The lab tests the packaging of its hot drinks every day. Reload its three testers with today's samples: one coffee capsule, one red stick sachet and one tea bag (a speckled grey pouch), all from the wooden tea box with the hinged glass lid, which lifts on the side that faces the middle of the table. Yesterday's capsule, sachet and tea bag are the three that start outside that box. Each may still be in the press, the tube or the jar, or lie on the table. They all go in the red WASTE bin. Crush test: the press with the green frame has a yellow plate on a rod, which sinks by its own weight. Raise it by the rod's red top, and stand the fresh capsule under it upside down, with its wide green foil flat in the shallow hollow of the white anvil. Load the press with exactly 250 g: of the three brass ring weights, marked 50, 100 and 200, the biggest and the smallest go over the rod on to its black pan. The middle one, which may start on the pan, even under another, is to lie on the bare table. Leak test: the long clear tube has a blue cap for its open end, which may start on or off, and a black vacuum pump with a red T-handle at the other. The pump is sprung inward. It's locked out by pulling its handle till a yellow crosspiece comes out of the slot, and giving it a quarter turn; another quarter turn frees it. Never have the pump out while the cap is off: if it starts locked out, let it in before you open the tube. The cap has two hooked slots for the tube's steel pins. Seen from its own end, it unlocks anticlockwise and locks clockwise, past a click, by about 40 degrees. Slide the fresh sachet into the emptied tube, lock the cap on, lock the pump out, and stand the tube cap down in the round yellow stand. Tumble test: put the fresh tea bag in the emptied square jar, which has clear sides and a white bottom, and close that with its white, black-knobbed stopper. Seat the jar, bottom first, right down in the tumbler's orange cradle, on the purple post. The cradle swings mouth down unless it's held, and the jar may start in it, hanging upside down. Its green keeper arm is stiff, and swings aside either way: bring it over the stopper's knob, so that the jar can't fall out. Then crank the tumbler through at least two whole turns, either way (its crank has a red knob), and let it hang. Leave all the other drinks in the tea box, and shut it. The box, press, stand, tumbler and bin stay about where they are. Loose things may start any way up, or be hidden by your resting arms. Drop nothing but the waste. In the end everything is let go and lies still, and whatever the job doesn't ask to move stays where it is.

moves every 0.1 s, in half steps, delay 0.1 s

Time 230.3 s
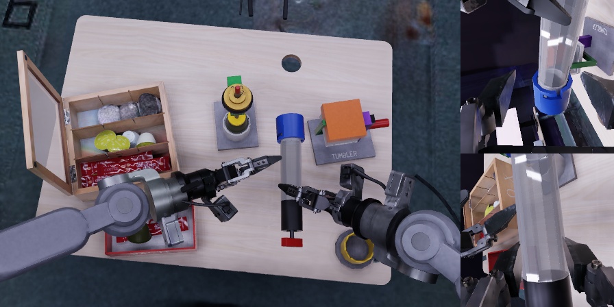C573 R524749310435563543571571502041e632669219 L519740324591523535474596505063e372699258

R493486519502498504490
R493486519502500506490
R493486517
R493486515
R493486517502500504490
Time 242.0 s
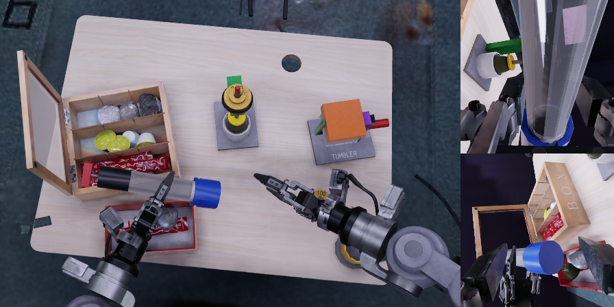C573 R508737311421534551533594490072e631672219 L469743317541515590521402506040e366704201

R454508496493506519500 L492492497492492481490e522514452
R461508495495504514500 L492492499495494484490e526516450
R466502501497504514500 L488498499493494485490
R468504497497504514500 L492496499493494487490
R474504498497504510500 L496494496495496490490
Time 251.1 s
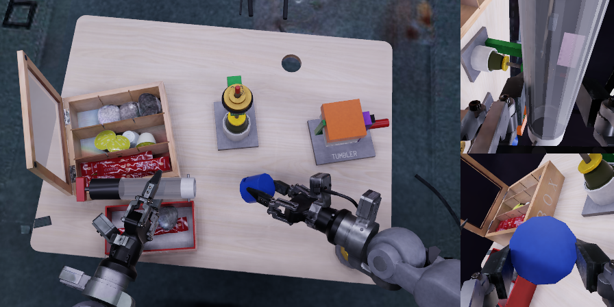C573 R510760315421537550560562550055e628685225 L465742317534517592493403521040e375709186

R520530502501498464490
R522530502501498464490
R520530502501498464490
R518532503501496464490
R514532501499496464490e489520519
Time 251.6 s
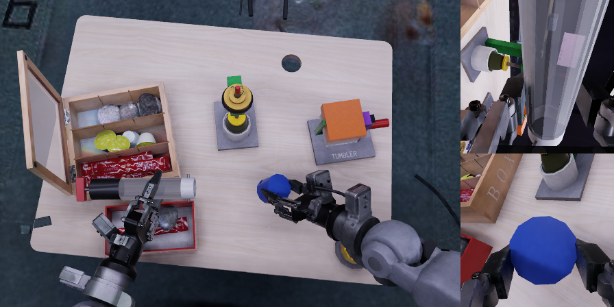C573 R520770316439562550579536550055e628683227 L465742317534517592493403521040e375709186

R516532503499498464490e486526521
R512530503501498466490
R512532501501496468490
R508528499500496472490
R500516498499498484490
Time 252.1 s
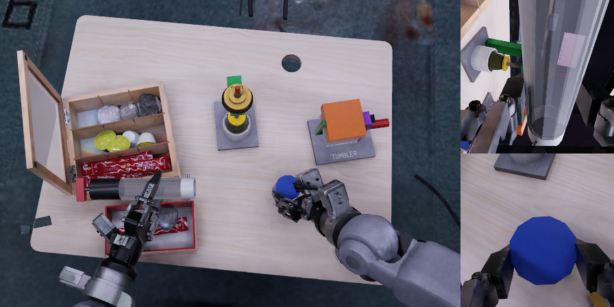C573 R527779318463579550586508550055e625687233 L465742317534517592493403521040e375709186

R492516499500498494490
R496520498e494496521
R498524496500498496490e494492523
R498514496
R494512498
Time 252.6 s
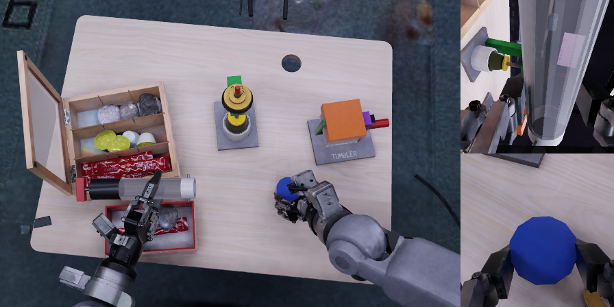C573 R528783318469581549586502551055e623688237 L465742317534517592493403521040e375709186

R494514500
R494516496
R491518493e495496514
R494514495e497492516
R496508498498498500514
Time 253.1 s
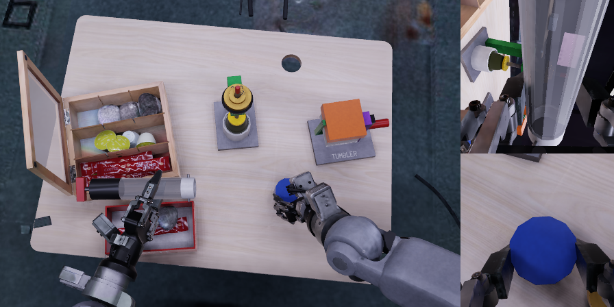C573 R528786318469581550586502551055e622688239 L465742317534517592493403521040e375709186

R494502498500498500514
R494500496500498500512
R494502495498500500505
R492502497
R492500497
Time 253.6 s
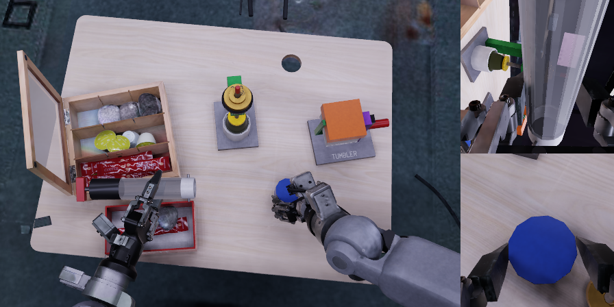C573 R528787318469581549586502551067e622688240 L465742317534517592493403521040e375709186

R494500496
R494500496
R494500496
R494500496
R494500496
R494500496
R494500496
R496502498
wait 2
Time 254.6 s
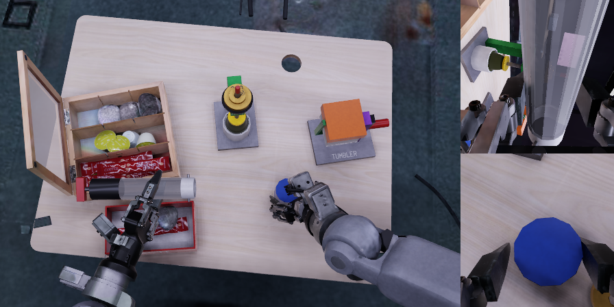C573 R527787318469581549586502551067e622688240 L465742317534517592493403521040e375708185

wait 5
R504476494 L495502482
R507454487 L489506465
R505440490502496502470 L486510445
R499440492502494502470 L485510435
R474456502502484504478 L487510443e498458456
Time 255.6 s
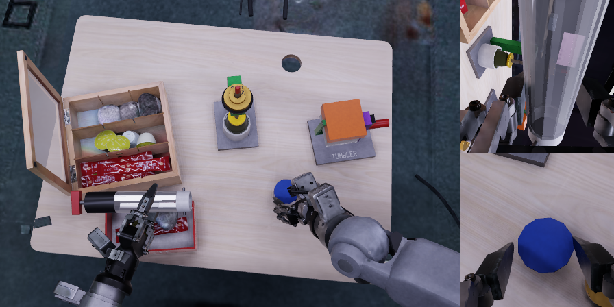C573 R528779315468582548585503553052e624684239 L462743309534517592493402521040e373703181

R449468512502474506492 L488508457e503468464
R441476521502470506500e487484543 L492502481
R438478523504468506500e482480552 L500498494
R463486519504480502500 L500496500
R461484517502480502500
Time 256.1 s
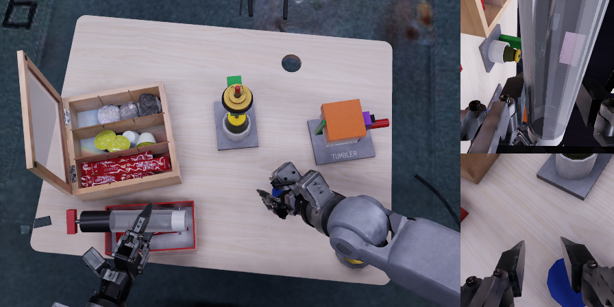C573 R515772318453579540570506571037e622680245 L461745302534518592493403522040e373697176

R445482516500470504500
R461484519502480504500
R464486521502480504500e479478544
R443486517502470506500e470474557
R461486519504480502500
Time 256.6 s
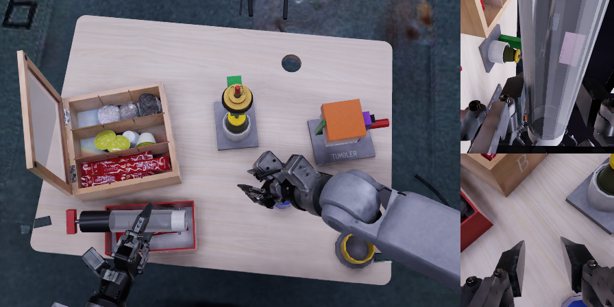C573 R503769321442576528552508585037e618678254 L461745302534518592493403521040e373697176

R461492519502480502500
R443492517500470506500
R459492519502480504500
R462496521502482502500e465484545
R441498517502470506500e448486556
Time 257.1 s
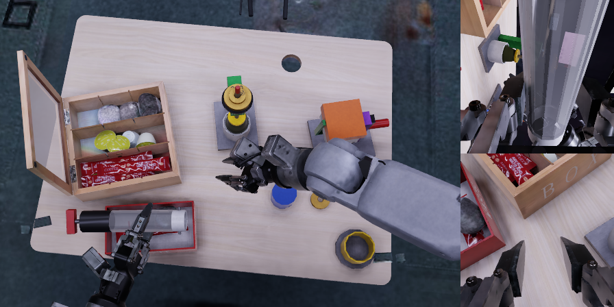C573 R492766324435574516533508594037e610675265 L461744302534518592493403521040e373697176

R457496517504480504500
R461504519502482502500
R443506517500470504500
R455500518502480504500
R460502521502482504500
